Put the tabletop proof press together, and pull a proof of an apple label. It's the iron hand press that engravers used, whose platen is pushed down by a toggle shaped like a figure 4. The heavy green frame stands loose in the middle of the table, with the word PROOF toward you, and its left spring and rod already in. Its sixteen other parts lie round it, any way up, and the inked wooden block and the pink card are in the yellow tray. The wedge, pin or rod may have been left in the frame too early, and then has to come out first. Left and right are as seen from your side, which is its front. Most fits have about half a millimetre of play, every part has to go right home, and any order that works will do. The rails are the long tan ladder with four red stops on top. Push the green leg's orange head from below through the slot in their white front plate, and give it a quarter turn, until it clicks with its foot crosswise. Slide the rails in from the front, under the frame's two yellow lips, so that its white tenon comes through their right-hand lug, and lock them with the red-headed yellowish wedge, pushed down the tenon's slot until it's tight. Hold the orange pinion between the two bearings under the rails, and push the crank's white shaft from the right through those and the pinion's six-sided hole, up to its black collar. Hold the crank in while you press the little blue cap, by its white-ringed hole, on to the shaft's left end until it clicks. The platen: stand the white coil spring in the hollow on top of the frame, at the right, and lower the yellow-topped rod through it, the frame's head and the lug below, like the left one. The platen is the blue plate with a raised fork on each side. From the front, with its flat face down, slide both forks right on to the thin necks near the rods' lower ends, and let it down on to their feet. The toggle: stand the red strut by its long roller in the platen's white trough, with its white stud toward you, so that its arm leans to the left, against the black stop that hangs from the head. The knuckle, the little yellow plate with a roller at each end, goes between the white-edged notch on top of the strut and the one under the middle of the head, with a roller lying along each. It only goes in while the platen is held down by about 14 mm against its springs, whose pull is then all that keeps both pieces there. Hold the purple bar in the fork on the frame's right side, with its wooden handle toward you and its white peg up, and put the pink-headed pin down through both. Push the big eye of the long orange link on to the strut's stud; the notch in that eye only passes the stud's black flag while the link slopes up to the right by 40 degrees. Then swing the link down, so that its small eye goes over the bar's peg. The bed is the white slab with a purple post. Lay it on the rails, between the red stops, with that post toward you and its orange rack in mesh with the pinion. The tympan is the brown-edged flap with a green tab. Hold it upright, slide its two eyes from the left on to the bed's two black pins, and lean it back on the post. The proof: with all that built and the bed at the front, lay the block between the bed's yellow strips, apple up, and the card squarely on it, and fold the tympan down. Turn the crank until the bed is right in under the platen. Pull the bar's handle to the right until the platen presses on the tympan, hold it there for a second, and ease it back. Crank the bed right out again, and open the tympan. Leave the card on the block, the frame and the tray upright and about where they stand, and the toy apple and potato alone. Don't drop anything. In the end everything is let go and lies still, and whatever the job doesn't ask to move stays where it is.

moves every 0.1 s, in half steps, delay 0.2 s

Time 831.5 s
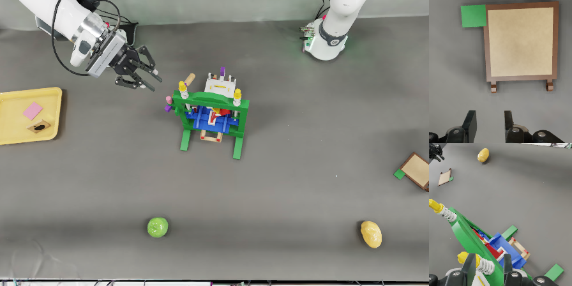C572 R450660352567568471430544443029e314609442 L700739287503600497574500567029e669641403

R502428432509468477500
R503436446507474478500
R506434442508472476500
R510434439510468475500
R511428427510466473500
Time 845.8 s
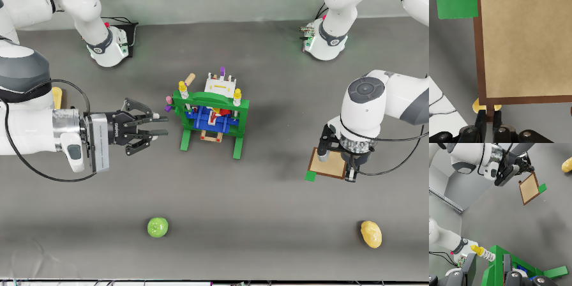C572 R464643313587544522484568428029e332639391 L597702290525589462541525587008e625603419

L416426501478494507491
L432432498482496505491
L428430499480496505491
L426428501480496507491
L414426503477494511491
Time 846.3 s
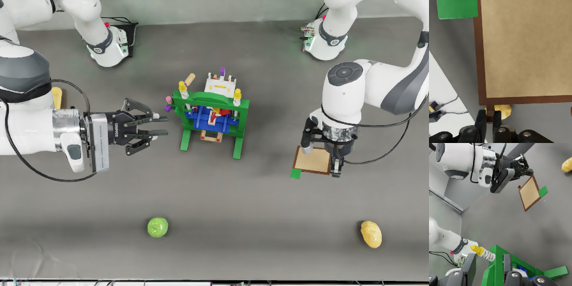C572 R464643313587544522484568428029e332639391 L584697293523587456536534587008e621601423

L432434500482496507491
L428432501481496509491
L424430505479496511491
L411426506477494513491
L430432504481496509491
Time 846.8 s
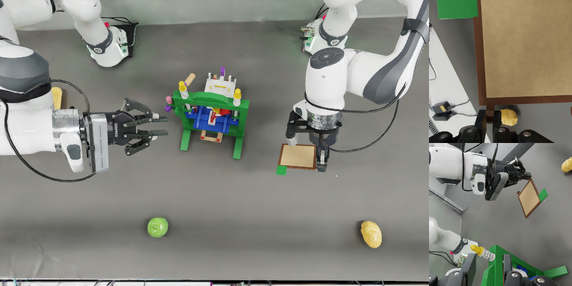C572 R464643313587544522484568428029e332639391 L572692296519585450530543585008e617599426

L425430507481496509491
L421428509481496513491
L411424510479494515491
L428432505483496511491
L423430509483496513491
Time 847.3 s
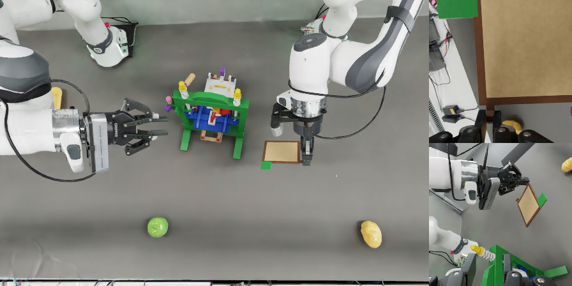C572 R464643313587544522484568428029e332639391 L559687300514582445522552583008e614598430

L419428511483496515491
L411426514481496519491
L427432509483496515491
L425430511483496515491
L419428513483496517491
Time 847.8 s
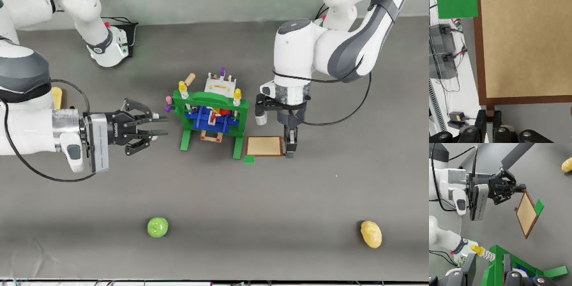C572 R464643313587544522484568428029e332639391 L545682305509580440514558580008e612597432

L409424516483496521491
L425430511485498515491
L423428513485496517491
L417424513485496519491
L405420516485496523491
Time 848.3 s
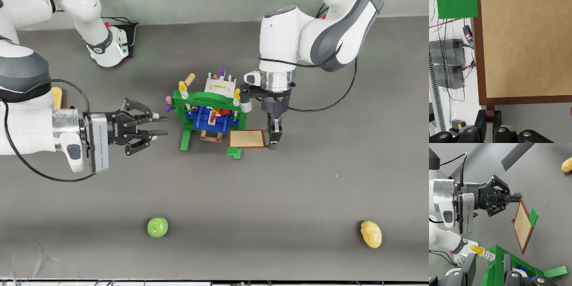C572 R464643313587544522484568428029e332639391 L533679310502577437505563577008e610597435

L421426509485498519491
L417422511487496521491
L413420511487496523491
L409418512486496525491
L419422509489498521491
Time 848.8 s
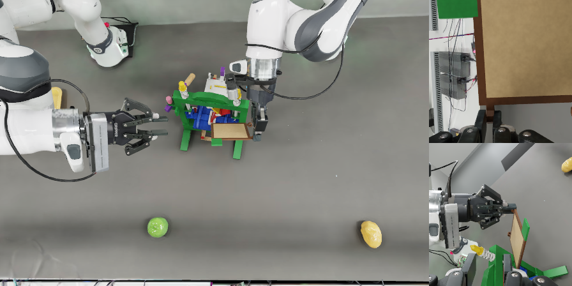C572 R464643313587544522484568428029e332639391 L521675316496575434495566575008e608597436

L425426507489498519491
L434430502491498517491
L438432498491498517491
L440434496491500515491
L444436494491500513491
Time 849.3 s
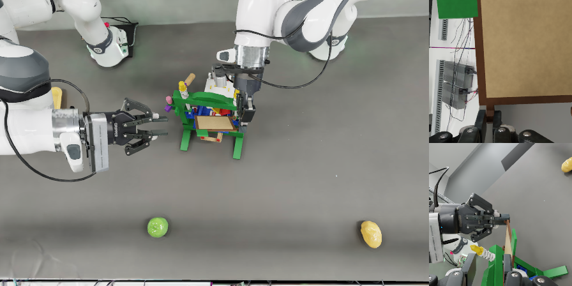C572 R464643313587544522484568428029e332639391 L511671321490572432486567573008e607597437

L448440493493500512491
L450442491493500512491
L453444489493500512491e491504491
L453446489493500512491e491504489
L453446489493502512491
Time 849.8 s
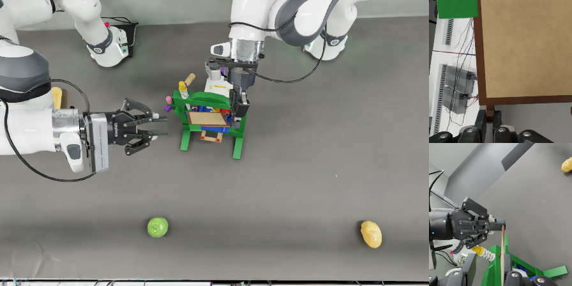C572 R464643313587544522484568428029e332639391 L506669323487571431482567572008e606597438

L459446487493502510491
L467448486494502508491
L471448482494502506491
L473450480494502506491
L473450480494502506491
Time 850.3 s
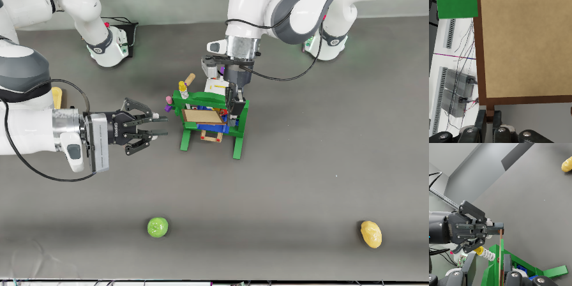C572 R464643313587544522484568428029e332639391 L503668324486570430480567572008e605597438

L473450482494502506491
L475454482496502506491
L481468487
L489484489
L496498494
L500506498
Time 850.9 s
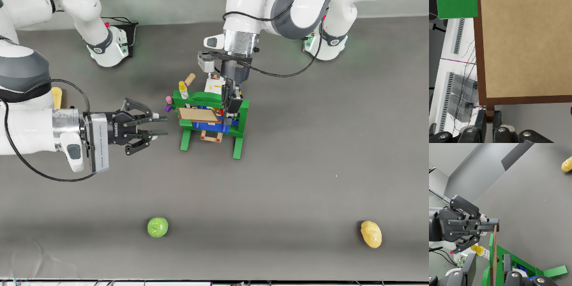C572 R464643313587544522484568428029e332639391 L500661322483568428478568570008e605597437

L504506500
L504502502
L504498502
L504496502
L504496502
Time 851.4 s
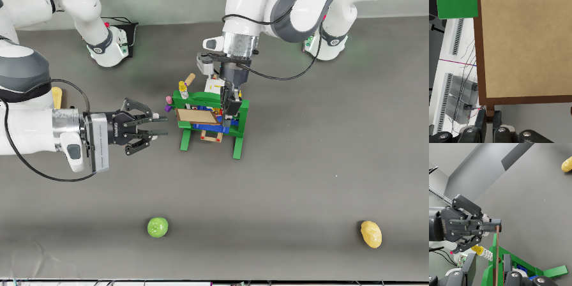C572 R464643313587544522484568428029e332639391 L499662321482568429478567571008e605597436

L504496502
L504498502
L504498502
L504498502
L504498502
L504498502
L504498502
L504498502
L504498502
L504498502
hold
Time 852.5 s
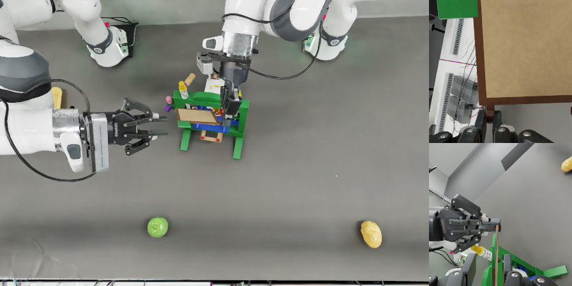C572 R464643313587544522484568428029e332639391 L499662321483568429479568570008e605597436

L502502502
L502504502
L502504502
L502504502
L502504502
hold
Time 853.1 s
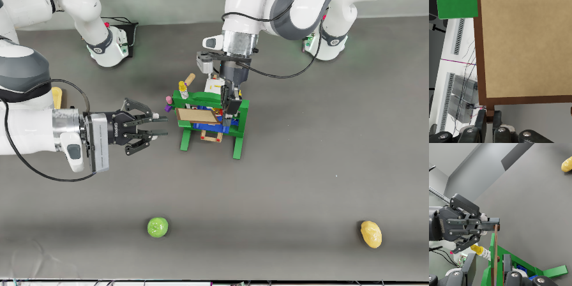C572 R464643313587544522484567428029e332639391 L499661321483568429479568570008e605597436

hold
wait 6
R508504503
R518508505
R533518510
R545522511
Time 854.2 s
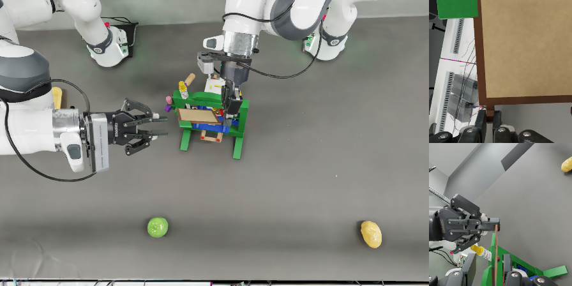C572 R464643313587544521484567428029e332639391 L500662322484568429479568570008e605597436

R544520509
R544516509
R540514507
R534512504
R530510504
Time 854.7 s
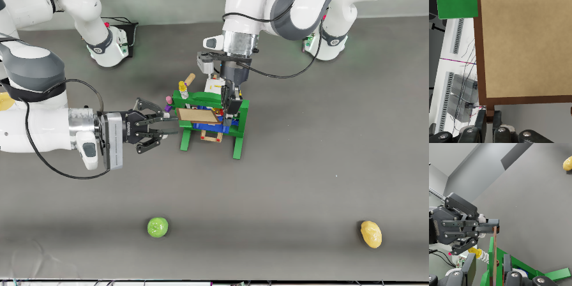C572 R470647315587544522483567428029e333640390 L500662322483568429478568570008e605597436

R528510502
R526508502
R526508502
R524506502
R522506499
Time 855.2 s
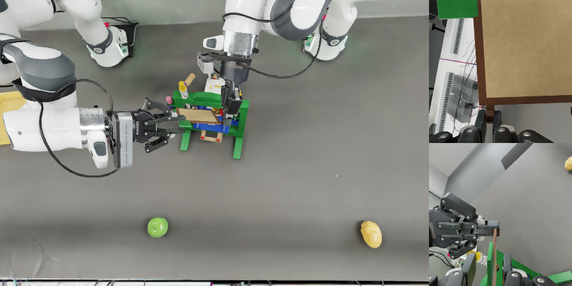C572 R474649316587544522484568428029e335640389 L500662322483568429478568570008e605597436

R518504499
R516502499
R512500497
R512500497
R510500497
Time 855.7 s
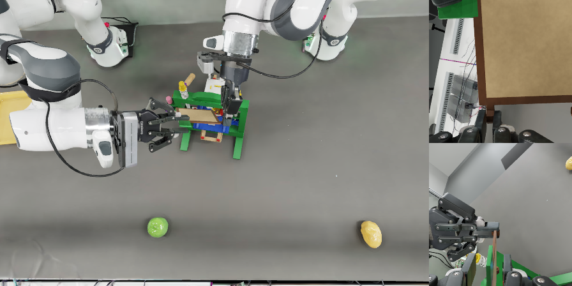C572 R475650317587544522484568428029e336640389 L500662322483568429478568570008e605597436

R510500497
R510500497
R508500497
R504500494
R500498494
R498496494
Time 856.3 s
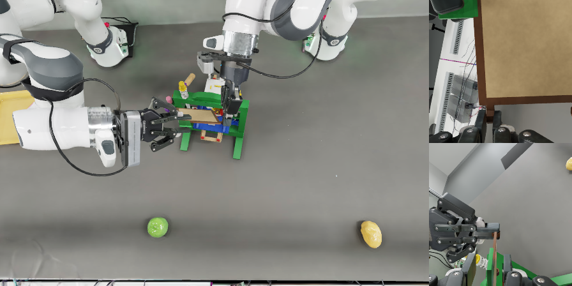C572 R477650317587545521484567427029e337640389 L500662322483568429478568570008e605597436

R498496496
hold
hold
hold
R502500502502500498471
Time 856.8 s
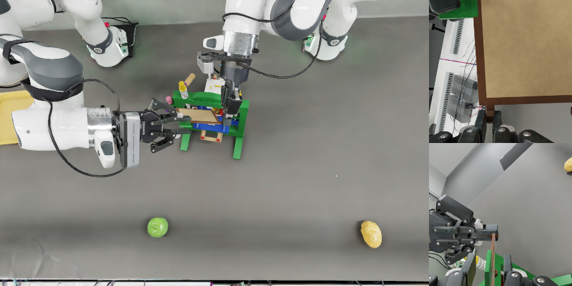C572 R477650316587545521483567427029e337640389 L500662322483568429478568570008e605597436

R500500502502498498471
R500500502502500498473
R500498502500500498489
R498498502500500500495
R498498502500500500495
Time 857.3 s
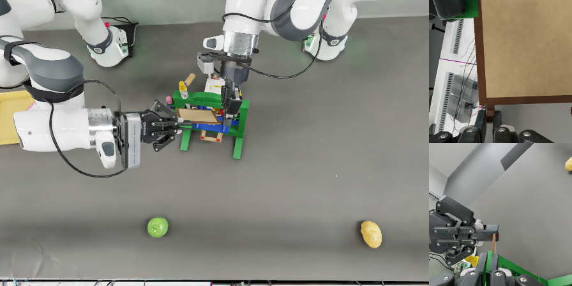C572 R477650316587544521483568428004e337641388 L500662322483568429478568570008e605597436

R498498502500500500495
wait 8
L498500500500500500514
L498500500500500500513
L500500500500500500513
hold
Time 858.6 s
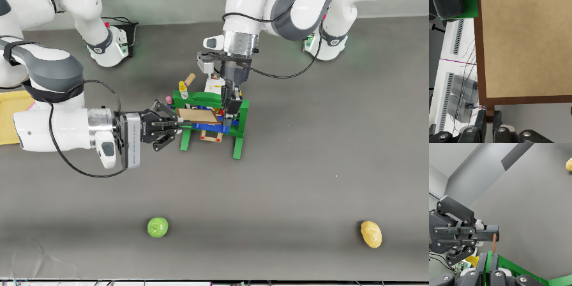C572 R477650316587544521484568428004e337641388 L500662322483568429478568570013e605597437

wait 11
L502496504
L501490510
L506476524
L509464541
L514452557
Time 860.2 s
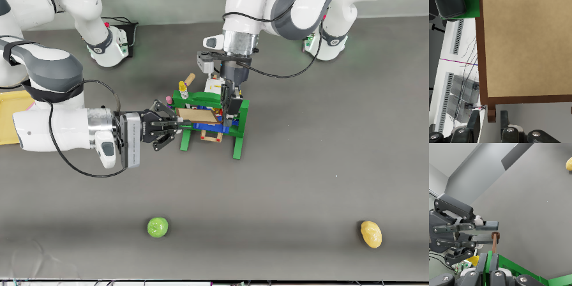C572 R477650317587544522484568428004e337641388 L500661322483568429478567570022e605597438

L524446568498498498500
L530454570502492500500
L532466566506486502500
L532488558514478507500
L533508550521472509500
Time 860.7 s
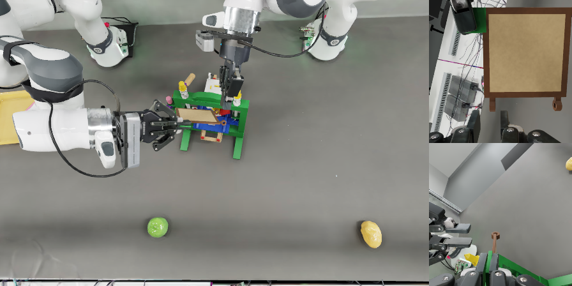C572 R477650317587544522484568428004e337641388 L499652332481570431474565572022e605595449

L527522548527466514500
L521530545529462518500
L517530545531460520500
L513528547531458520500
L513522547531458520500
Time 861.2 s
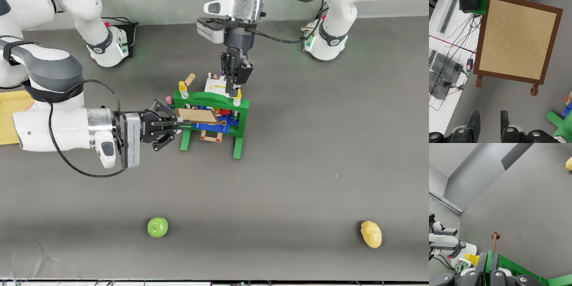C572 R477650317587544522484568428004e337641388 L503653341486577438456551574022e604594457

L513518547531458520500
L513518547531458520538
L513518547531456518538
L513518545531456516537
L513518545531454516524
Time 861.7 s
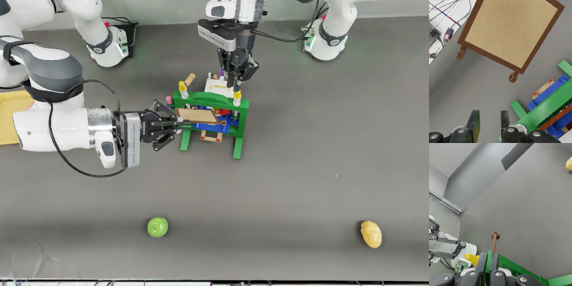C572 R477650317587544522484568428004e337641388 L505658348488586451433529568029e604594458

L513518545531454514512
L513520545531454514500
L513520543533454514500
L513520543533456514500
L513520541533456514500
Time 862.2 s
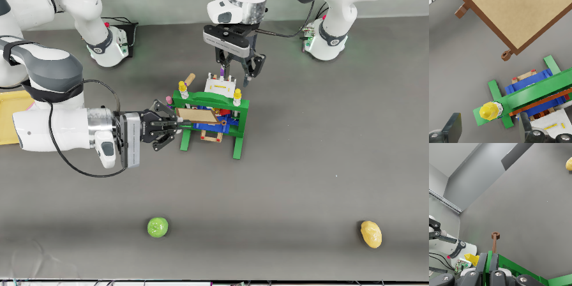C572 R477650317587544522484568428004e337641388 L507662356489593465414509550059e604594458

L514520539531454512500
L514520539531454510500
L514520539531454510500
L516522539534454508500
L518524537534452508500
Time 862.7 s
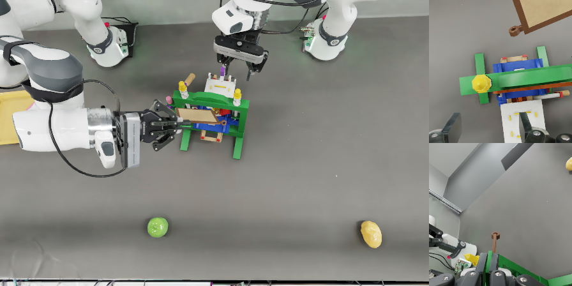C572 R477650317587544521484568428004e337641388 L508666363487597480403492525059e605594458

L518526535534452506500
L518528535534454506500
L516530537534454506500
L516532537534454506500
L518532537534454504500
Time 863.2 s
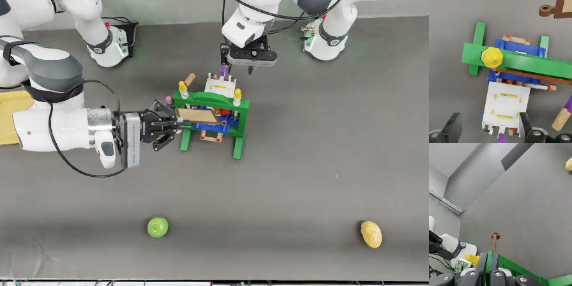C572 R477650317587544521484568428004e337641388 L510669369484599495402484494059e605594457

L520530539536454502500
L520530537536454502500
L518528537536454500500
L518530535534454500500
L518530535536454498500
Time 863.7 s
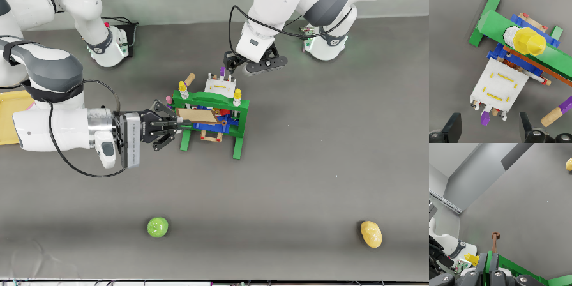C572 R477650317587544521484568428004e337641388 L511674374478597509409483463059e605594456

L518530535536454498500
L518528535536454498500
L518528535536454498500
L518528537536456498500
L518528537536456498500
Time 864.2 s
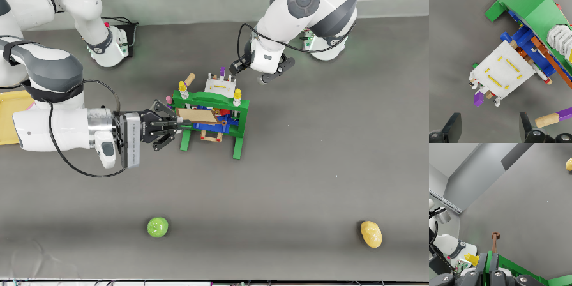C572 R477650317587544521484568428004e337641388 L513679378471593522423491436059e606594456

L520528537536456498500
L520528535538456496500
L522528535538456494500
L520526533538458494500
L518526533538458494500
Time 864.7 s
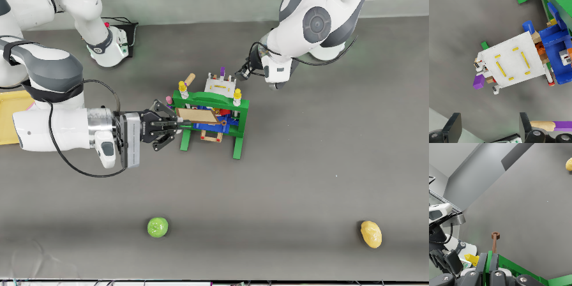C572 R477650317587544521484568428004e337641388 L514685382462587532444506417059e606594455

L518526533538458494500
L518526535540458495500
L516526535540458495500
L516526535540458495500
L516528533540460495500
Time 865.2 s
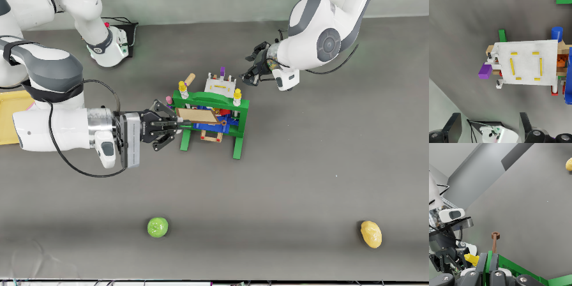C572 R477650317587544521484568428004e337641388 L516690386454579539468526409059e607594455

L516528531540460495500
R503492508498500500496 L516528529540460495500
R505484518494500500496 L514528527542460495500
R507466541490502501496 L512528525540462495500
R508454559486504503496e472448538 L511528523538464496500
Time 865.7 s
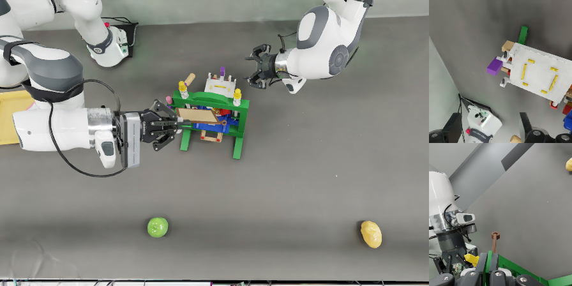C572 R477649317588543521484568428004e336640389 L518696389444570543492548412059e607594454

R502462556486506505496 L507522520532472496500
R500464562483508509496 L505520518528474496500
R500464566481508511496 L503518514528476496500
R502460570481508511496 L503520514528476496500
R499474554485508511496 L501518512524482498500
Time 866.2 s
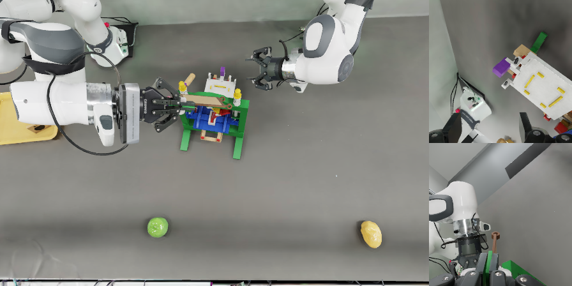C572 R480639326589542517485563424004e333636393 L520700391436563544510564423059e608594454

R501478554483508513496 L501520512524480498500
R505478554479510513496 L501522512526478498500
R508472563477510513496 L501524512528476498500
R505484544481510511496 L501520512524482498500
R507492547477510515496 L501522512526482498500
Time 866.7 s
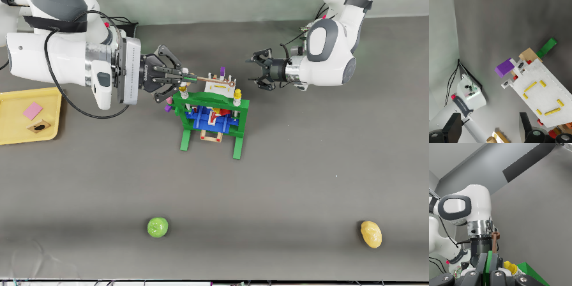C572 R482630339589544511482555418004e329627400 L521703392430558542520572434059e608594453

R511496549473512516496 L499522510528478498500
R514494557469512518496 L499524510530476498500
R520496565465512522496 L501528512532474498500
R522504568462512524496 L503530512534474498500
R522510558462514526496 L501530510534476498500
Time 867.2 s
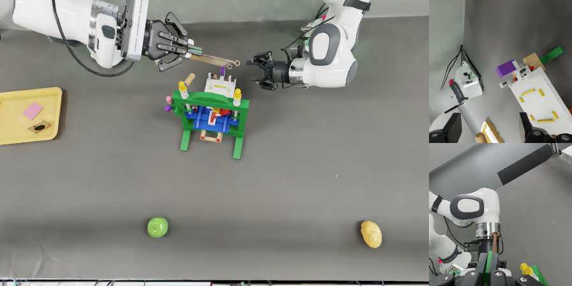C572 R486624353588548503479543412004e328618409 L522706393425553540529580447059e609594452

R525516554462514528496e542422601 L501530510534476498500
R523520546464512530496 L501528510534476500500
R522520535466512528496 L499526510532478500500
R515518513475512522496 L499520510526484500500
R512516503479510521496 L499518510524486500500
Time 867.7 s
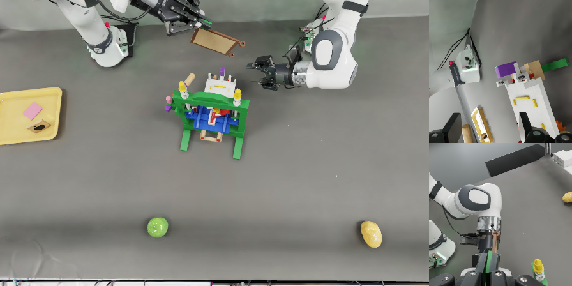C572 R491623371581557490473522406004e332608423 L523710394419547536536587467059e609594449

R508512497481508519496 L497516508522486499500
R506510494483508517496 L497514510520488499500
R504508496487508517496 L497514510518490499500
R503508492487508515496 L497512510518492499500
R503506490489508515496 L497512510516492499500
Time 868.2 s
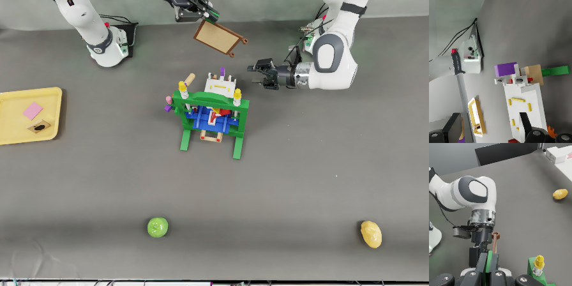C572 R495625377576563483471510405004e337602431 L524713394416543533538590479059e610594447

R503504486489508515496 L495512510516492501500
R503504486489508515496 L495512510516492501500
R503500484487508513496 L497512510514494501500
R501496478489508511496 L497510510512496499500
R500494472491508509496 L496506508510498499500
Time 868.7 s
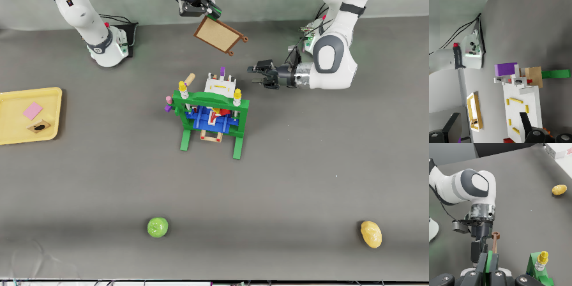C572 R496627382573566481471505405004e338601433 L524714394415542531539591485059e610594446

R498494468492508507496 L496504508510498501500
R496492466494508508496 L493504510510498501500
R496492468494508508496 L495504510510500501500
R496492468494508508496 L495504510508500501500
R500492472494508506496 L496502508
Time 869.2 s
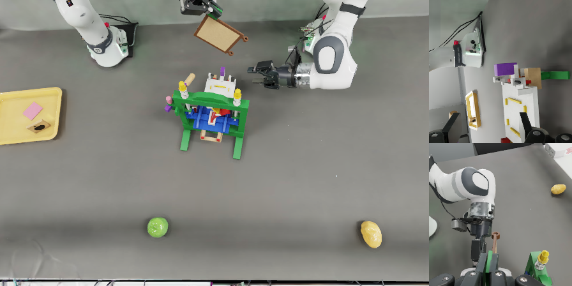C572 R496627382571567480470503405004e339600434 L524715394414541531540591488059e610594445

R503494478496506504496 L496500506
R505498488 L496498504
R502500494 L496496502
L496494502
L496494502
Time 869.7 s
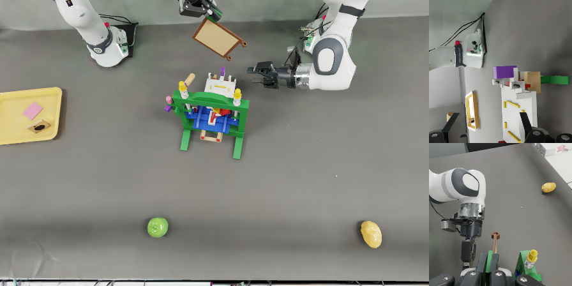C572 R496626379569568475467499406004e341599435 L524716395414540532540591491059e610595444

L496494500
R498500504 L498494500
R498500504 L500496498
R498498506
R498498506
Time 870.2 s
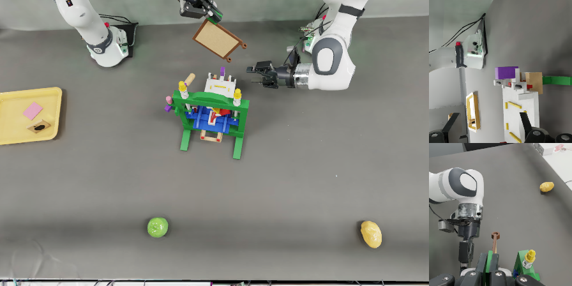C572 R496626378568569475466499406004e342599436 L523715395414540532539591491059e610595444

R498498506
R498498506
R498498506
R498498506
R498500506
R500500506
R500502506
R500504506
R512514531495498514496 L504510502510492499500
R525526556488496525496 L506518504520482499500
